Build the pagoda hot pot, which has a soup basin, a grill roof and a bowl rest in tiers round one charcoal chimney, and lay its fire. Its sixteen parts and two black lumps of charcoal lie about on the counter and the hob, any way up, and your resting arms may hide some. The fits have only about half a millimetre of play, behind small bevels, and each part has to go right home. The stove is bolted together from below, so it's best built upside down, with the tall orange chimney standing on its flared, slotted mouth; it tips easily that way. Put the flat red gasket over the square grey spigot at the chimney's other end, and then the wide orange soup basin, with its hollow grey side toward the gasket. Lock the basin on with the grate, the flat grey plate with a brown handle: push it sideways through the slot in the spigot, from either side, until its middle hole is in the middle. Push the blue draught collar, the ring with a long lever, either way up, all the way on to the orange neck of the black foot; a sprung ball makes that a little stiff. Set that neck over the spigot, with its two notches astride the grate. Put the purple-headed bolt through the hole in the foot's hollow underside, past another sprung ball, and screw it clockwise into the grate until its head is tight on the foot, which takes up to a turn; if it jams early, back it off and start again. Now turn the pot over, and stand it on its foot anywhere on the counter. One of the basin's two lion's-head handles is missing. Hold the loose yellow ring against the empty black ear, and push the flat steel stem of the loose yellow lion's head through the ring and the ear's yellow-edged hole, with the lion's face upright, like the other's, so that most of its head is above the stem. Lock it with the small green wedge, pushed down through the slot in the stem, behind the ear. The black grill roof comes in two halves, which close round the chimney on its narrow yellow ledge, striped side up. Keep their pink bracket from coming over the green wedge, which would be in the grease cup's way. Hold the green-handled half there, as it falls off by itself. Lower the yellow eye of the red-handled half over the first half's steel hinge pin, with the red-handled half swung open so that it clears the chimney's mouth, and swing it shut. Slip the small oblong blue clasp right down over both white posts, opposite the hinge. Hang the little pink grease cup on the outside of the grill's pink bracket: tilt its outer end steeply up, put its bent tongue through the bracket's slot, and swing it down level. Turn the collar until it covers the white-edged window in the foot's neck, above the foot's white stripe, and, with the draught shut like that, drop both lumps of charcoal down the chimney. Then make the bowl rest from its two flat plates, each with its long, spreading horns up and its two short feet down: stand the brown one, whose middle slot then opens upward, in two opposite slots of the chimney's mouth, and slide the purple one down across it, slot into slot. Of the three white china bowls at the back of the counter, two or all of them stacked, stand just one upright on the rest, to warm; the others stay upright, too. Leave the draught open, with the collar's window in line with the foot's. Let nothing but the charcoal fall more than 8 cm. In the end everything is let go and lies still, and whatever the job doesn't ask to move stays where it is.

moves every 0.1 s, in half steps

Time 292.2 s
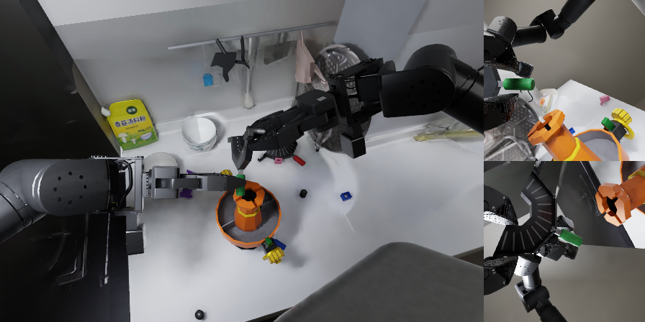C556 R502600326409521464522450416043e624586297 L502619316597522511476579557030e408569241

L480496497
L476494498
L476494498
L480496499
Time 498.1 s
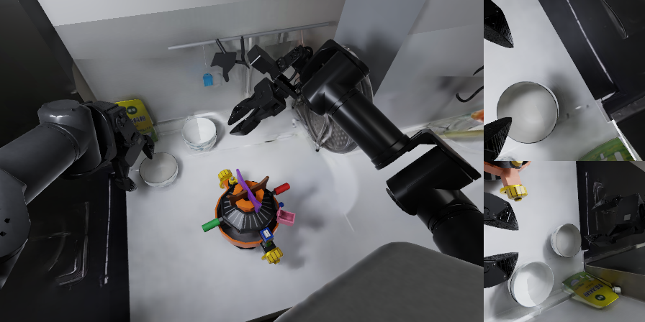C556 R493645374429570490484499599031e580606306 L432670350502600506527493596091e430574267

L500500498500500500460
L500500500500500500460
L498498501502500500460
L500498502500500500475
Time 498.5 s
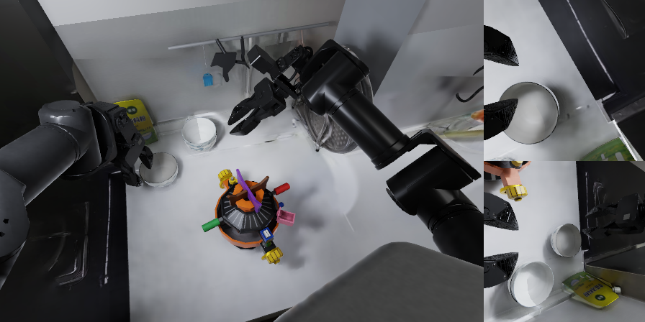C556 R493645374429570490484499599031e580606306 L432670350502600506528493596042e430573267

L500498500500500500485
L500500500500500500494
hold
hold
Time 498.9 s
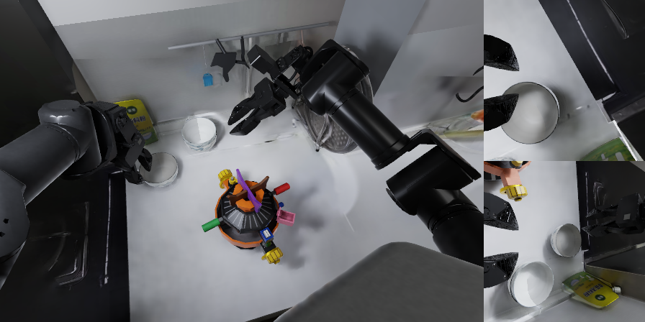C556 R493645374429570490484499599031e580606306 L432670350502600506528493596032e430574267

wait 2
L500512500
L502522500
L504526501
L504524501
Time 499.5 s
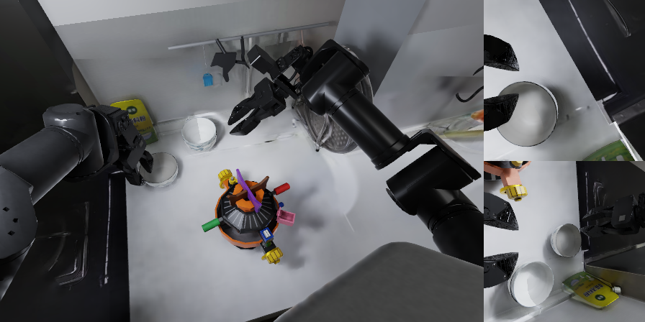C556 R493645374429570490484499599031e580606306 L432673350502600506527493596032e430575267

L502520500
L502520499
L502518500
L502516500
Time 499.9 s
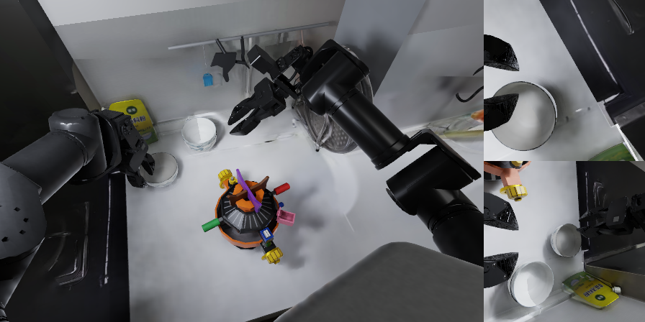C556 R493645374429570490484499599031e580606306 L433676350502600506527493596032e431578268

L502516500
L502514500
L502512500
L502512500
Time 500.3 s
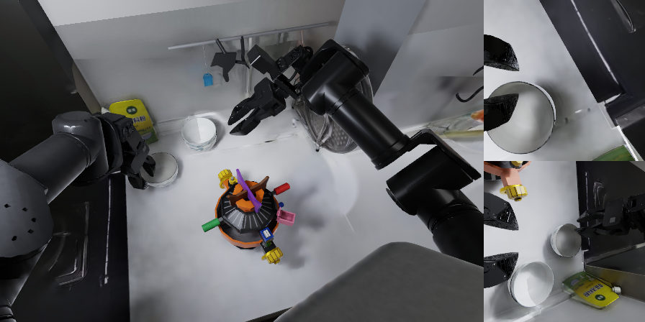C556 R493645374429570490484499599031e580606306 L432679351502600506527493596032e431579269

L502512500
L502510500
L502510500
L502506500
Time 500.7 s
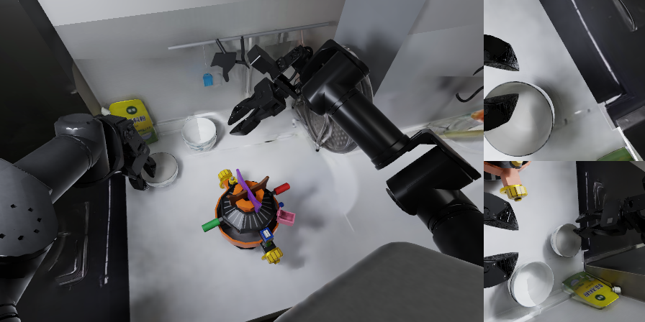C556 R493645374429570490484499599031e580606306 L432680351502600506527493596032e432580269

L504506499
L504508501
L502510500
L502510500
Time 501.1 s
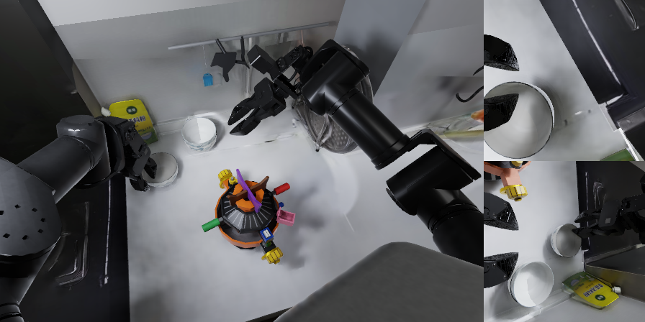C556 R493645374429570490484499599031e580606306 L432681351502600506527494596032e432581269

L502510500
L504510501
L504508501
L504504501502500500469
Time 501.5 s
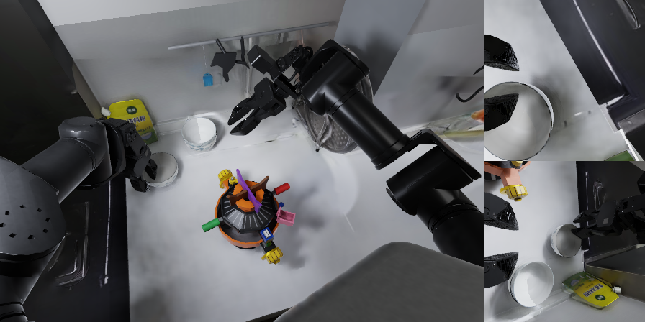C556 R493645374429570490484499599031e580606306 L433683351502600506527493596027e432582270

L502502500502500500469
L500500498500500500478
hold
hold
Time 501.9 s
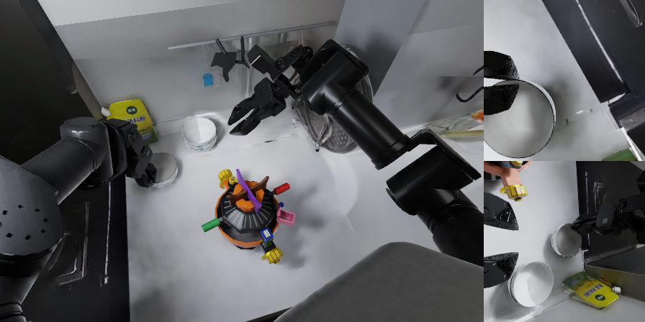C556 R493645374429570490484499599031e580606306 L433683351502600507527493596004e432582270

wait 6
L501494504
L502488509
L505482512
L509478514
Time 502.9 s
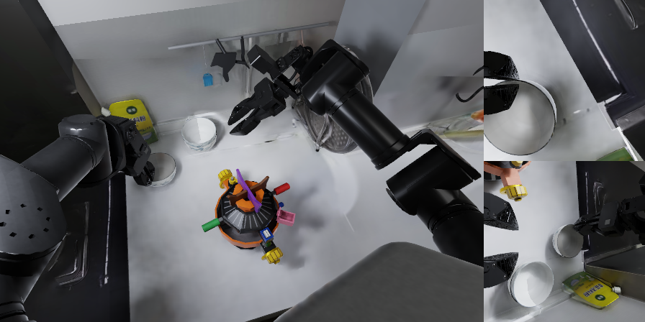C556 R493645374429570490484499599031e580606306 L432681352502600506527494596003e433581270

L509472512
L508466510
L506462508
L504466509
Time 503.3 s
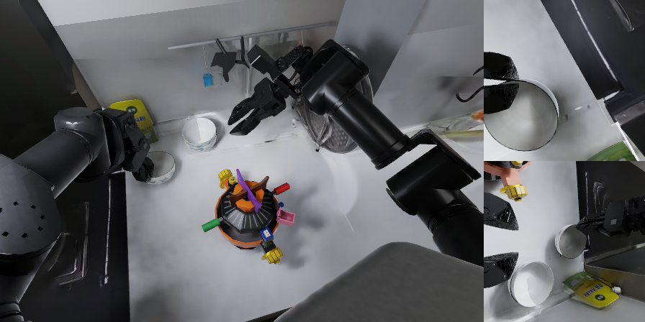C556 R493645374429570490484499599031e580606306 L433676352501600506527494596002e433579270

L506466510
L506464508
L506460510
L506466510
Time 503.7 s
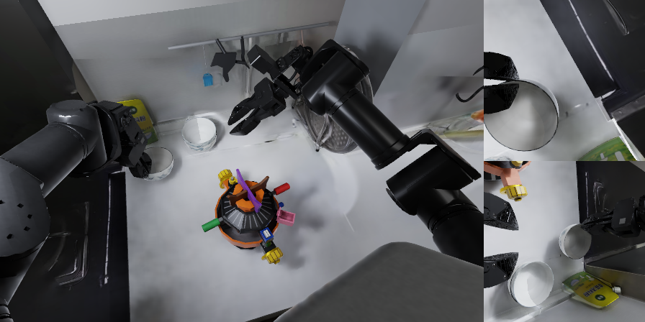C556 R493645374429570490484499599031e580606306 L433671352501600506527494596002e432576269

L508480510
L506488508
L506492508
L506492508
L506490508
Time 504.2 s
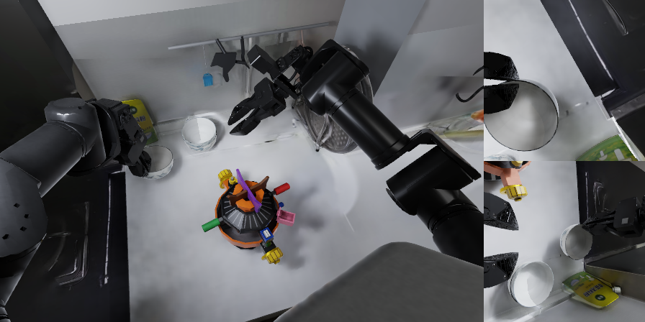C556 R493645374429570490484499599031e580606306 L433670352502600506527494596002e432575269

L506490508
L505492505
L503496503
hold
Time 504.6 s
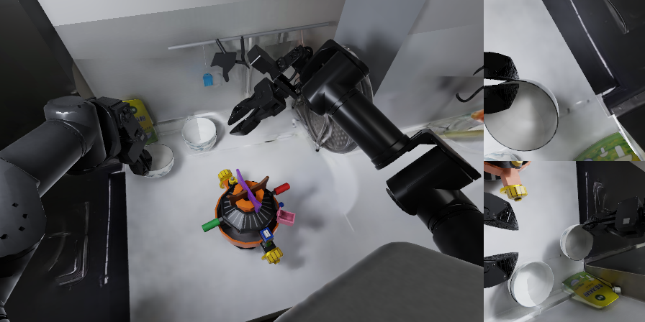C556 R493645374429570490484499599031e580606306 L433669353502600506527493596002e432575269

hold
hold
R506494491500496500540 L504488499500506498500
R514488485498490500540 L509478496500510498500
R519486482499488498540 L508472494502512499500
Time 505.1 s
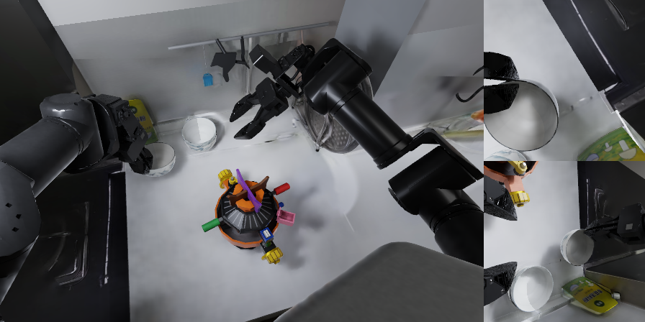C556 R495645372430570486480500598064e581606306 L435666352503600507532492595002e431574268

R518484484500490498534 L508472492502512499500
R516482483502490500522 L508474492500512498500
R513486487502490500513 L508480494500510500500
R514490485500494500500 L508480494500506500500
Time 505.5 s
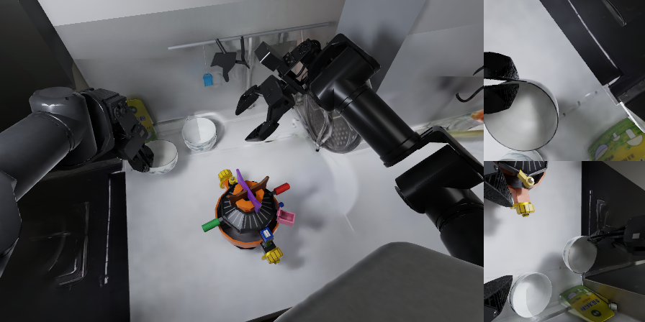C556 R498642369431571482474499597092e584605306 L437662351505600508538491592002e430570266

R514488483500496500500 L510476492500506500500
R517486481500494500500e531492501 L511474490
R517486481e529490501 L511474490500506500500
R520488486502496499500 L511476490500506498500
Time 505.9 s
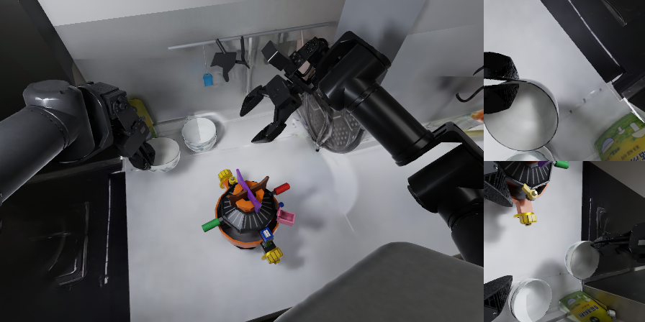C556 R502639365432571480471499596093e590605306 L439656350506600508542491590002e429566264

R516486483502494499500 L511476490500506498500
R517488481 L511474488500506500500
R511488486500496500500 L508478492
R512490484 L510480492500504500500
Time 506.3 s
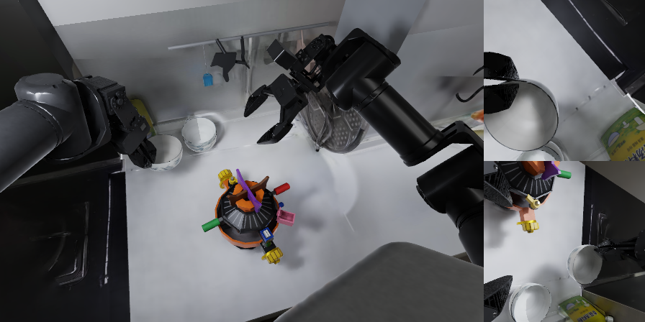C556 R505637362433571478468499595093e594604306 L442652348506599508545490589002e428563263

R516488483500496500500 L511480490500504500500
R518486484500494500500e527488498 L513476489500504500500
R516486483e527484498 L513474489500504500500
R518486486502496500500 L513474489500506498500
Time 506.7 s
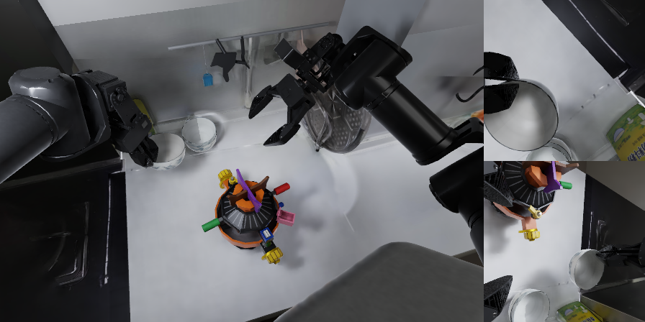C556 R508635359434571476466499594093e599603305 L444647346507599508548490587002e427560261

R516484483 L513476489
R516484483500496500500 L513476489500504500500
R514488485 L510480492
R513488487500496500500 L510480492502504500500
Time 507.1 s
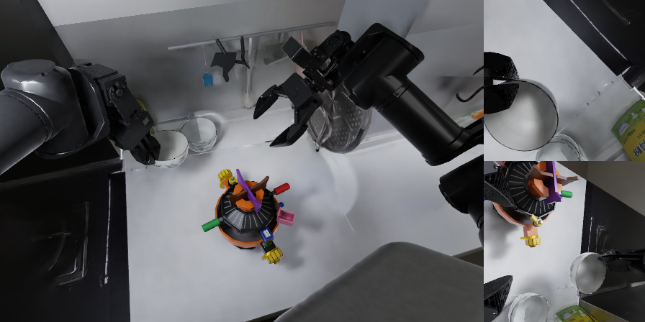C556 R512632356434571475463499593093e603602304 L447643344507599508550489586002e427557259

R514488483 L513480489
R516486483500496500500e526482496 L515478489500504498500
R517486481e526480496 L515476489500506498500
R520486486502496499500 L513476489
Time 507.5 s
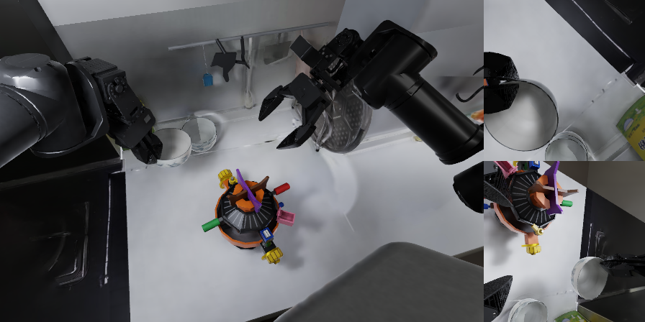C556 R515630352435571473461500592093e607600304 L450638342508599509552488584002e426554257

R516484483 L515476489500504500500
R516484483500494500500 L515476489500504500500
R513486487 L511482490
R513486489 L512482491500504500500
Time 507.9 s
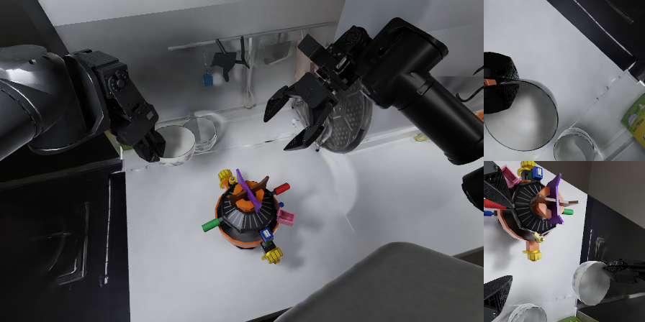C556 R518627349436571471459500591093e611599303 L453634340509599509554488583002e426551255

R514484483500496500500e522482495 L513482489
R517484481500494500500e524478495 L515478487500504498500
R518486486502494500500 L515478487502506500500
R518486486 L515478487
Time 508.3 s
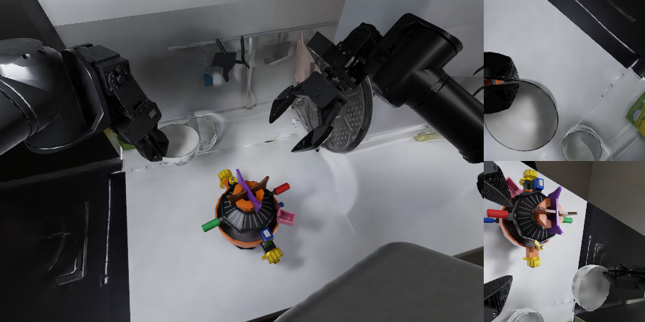C556 R521625346436571469456500590093e615597301 L456630338509599509557487581002e426549253

R516484483500496500500 L517478488500504500500
R517484481500494500500 L515478487500504498500
R513488487 L511482490
R511486488502494500500e515482495 L513482489500504500500
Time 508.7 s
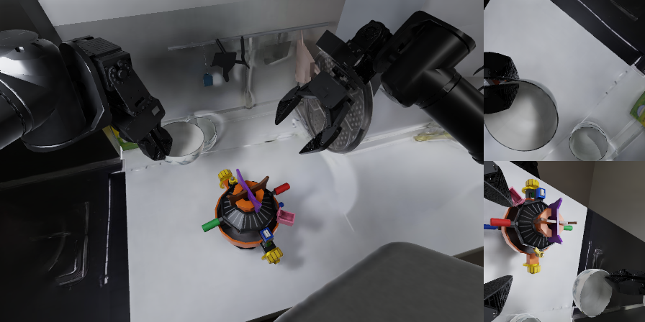C556 R525623342437571467453500588093e617596300 L459626336510599509559486580002e426547251

R511486486500492502500e513478497 L515482487
R515488489500492500500 L517480488500504500500
R515490489500492500500 L517480488500506500500
R513488489502492500500 L517480488
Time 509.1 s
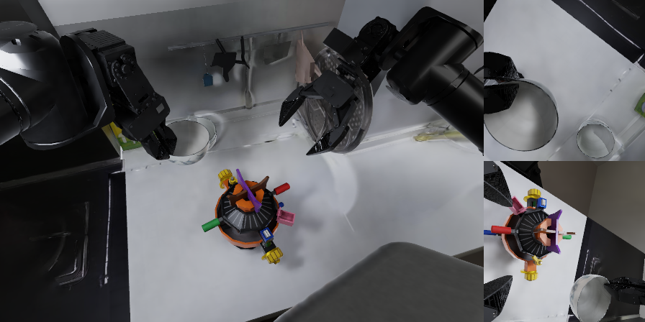C556 R527621340439570463448500585093e619593300 L462622334510599509561486578002e426545249

R513488489502492500500 L518478486500504498500e509480490
R513486487500492502500 L517478488502506499500e509478488
R511488490500494502500e509480496 L511486490
R505492497e509478498 L513490489500504502500
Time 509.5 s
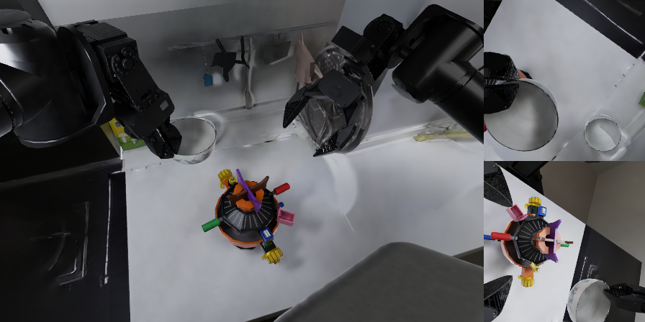C556 R529619337440570460444500583093e621592299 L466618331512599510563485576002e427541247

R503498503 L515486487
L518484486500504500500
L520482486502506500500
L520482486500506500500
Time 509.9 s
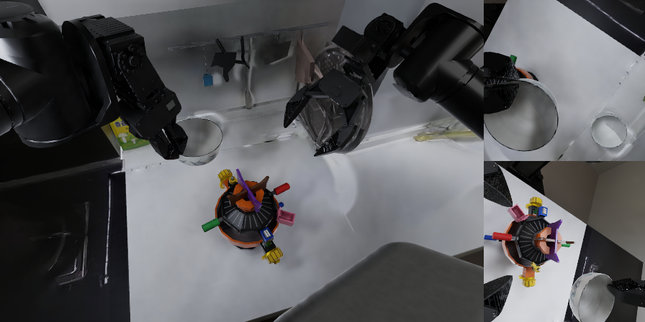C556 R530619337441570460444500583093e621590299 L469615329512599510566485574002e428539246

L520482486500506498500
Re504482499 L518482486
Re504480499 L515486487e509484490
L515488487502504500500e511484490
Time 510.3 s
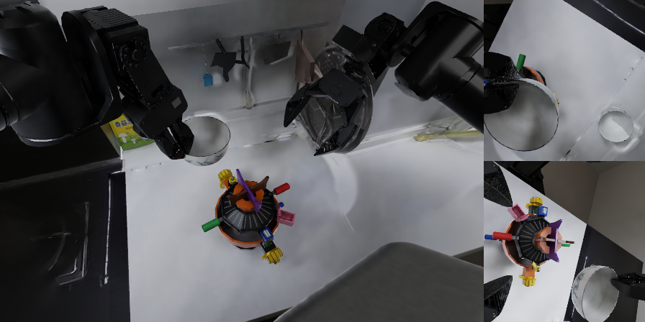C556 R530618338441570460444499583093e622588299 L473611326513599510567484572002e429537244

L516490485501506502500
L520490484500508500500
L522488485500506500500
L522488485500506500500
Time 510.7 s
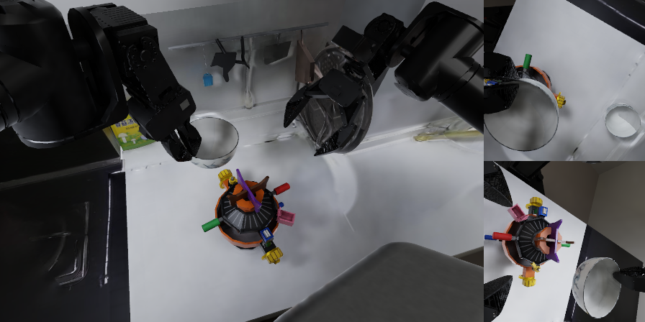C556 R530619337441570460444500583093e622588299 L477609324513599510570483569002e430535242

L522486485502506500500
Re502484499 L520486484502506500500
Re502482499 L517490488500506500500
L517496488500506498500
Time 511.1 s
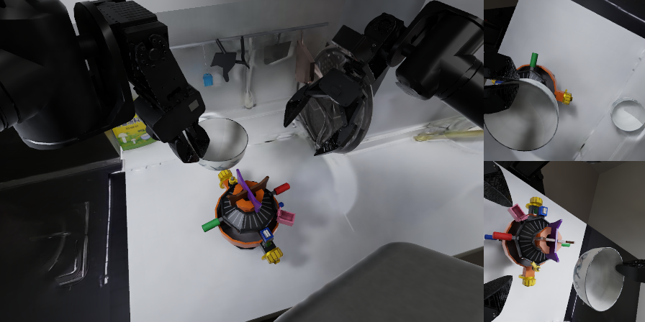C556 R530618337441570460444499583093e622586298 L481606321514598511573482566002e430533241

L522500485500508498500
L525500481502510499500e509486490
L525498481502510499500e509486490
L521500482501508502500
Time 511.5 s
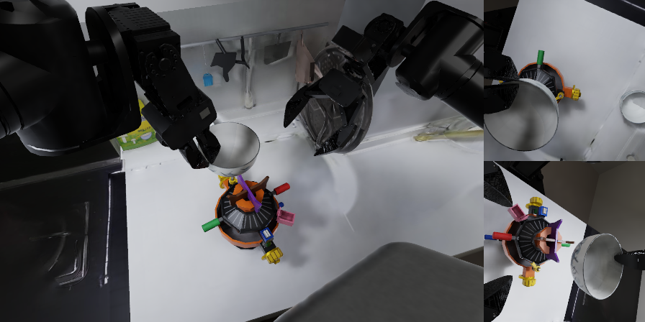C556 R530619337441570460444499583093e622586298 L486606317516598511577481561002e431531239

L520502484502508500500
L520500486502508500500
Re502486499 L515500489500506500500
Re502486499 L512506493502506499500
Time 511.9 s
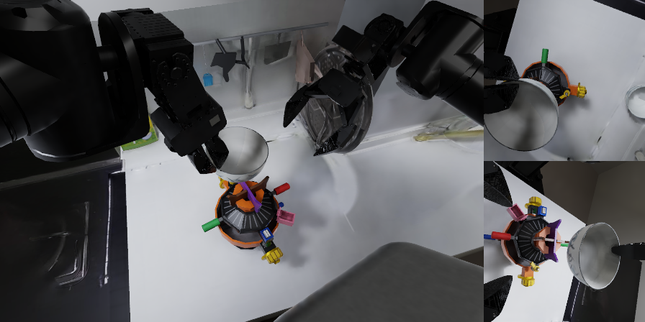C556 R529618337440570460444499583093e623585298 L490606315516598512579480557002e432531239

L510514494502508499500
L506516493500508500500
L505514495500506500500
L505514495
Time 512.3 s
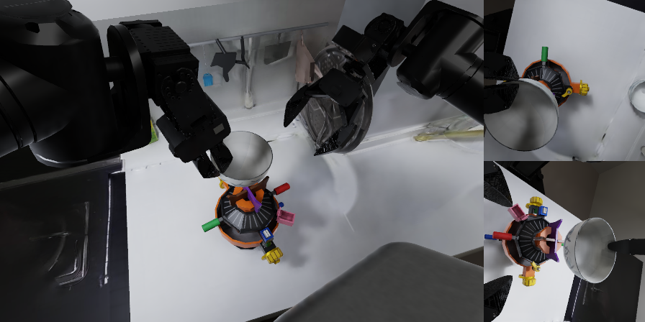C556 R530619337441570460444499583093e623584298 L491608314517598512582479553002e432531239

L505512495500504498500
L505512495500506498500
L503512497
L503512497500504500500
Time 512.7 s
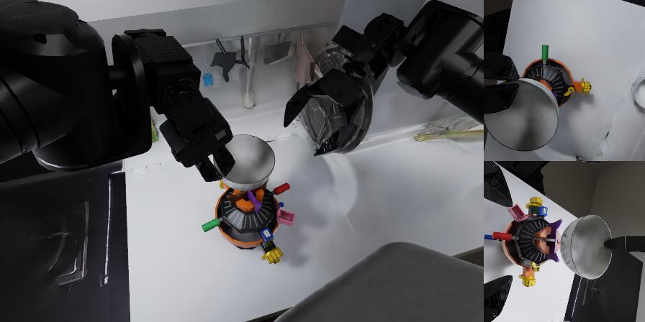C556 R530619337441570460444499583093e623584298 L492610314518598512583478551002e431532239

Re500486498 L503510497
Re500486498 L505510495500504500500
L505510497
L503510497500504498500
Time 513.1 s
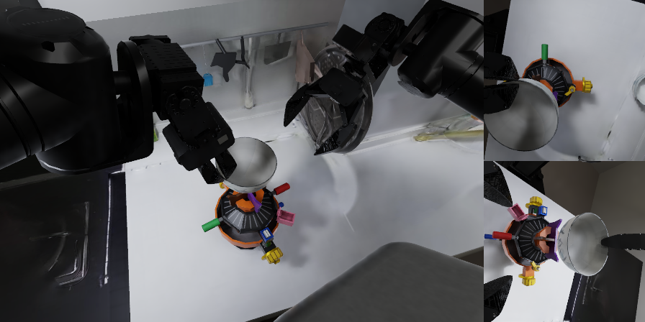C556 R530618338440570460444499583093e623583298 L493612313518598513584478549002e431532240

L503510497
L503510497500504500500
L503510497
L505510497500504500500
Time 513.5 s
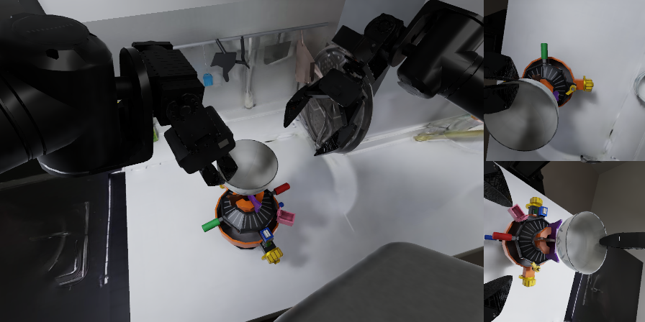C556 R530619337441570460444500583093e623582298 L493613313519597513585477547002e431532240

L503510497
L503508497
L500504498
hold
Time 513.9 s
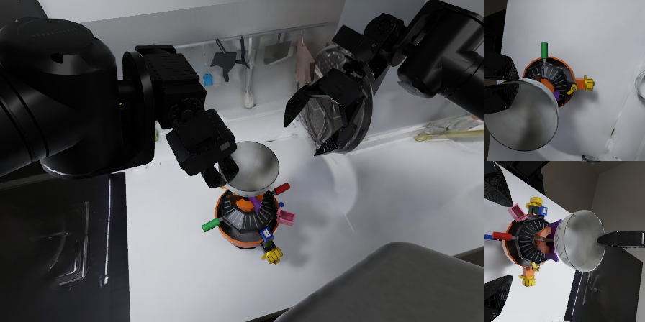C556 R530619337441570460444499583093e623582298 L494614312519597513586477546002e430533240

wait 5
L500508500500500498500
L500516498
L499520496499500496500
L499518498
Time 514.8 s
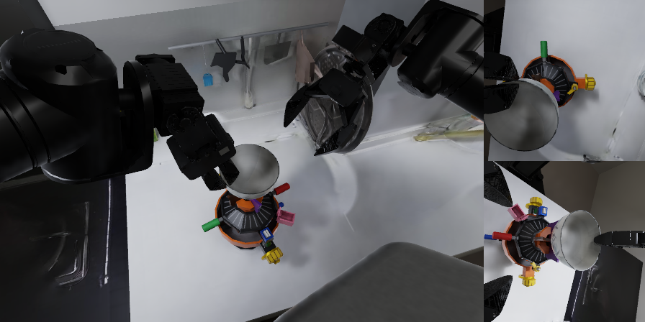C556 R530619337441570460444499583093e623582298 L494616312521597513586476545002e430534240

L499516498
L500512498
L500510500500500498500
L500510500
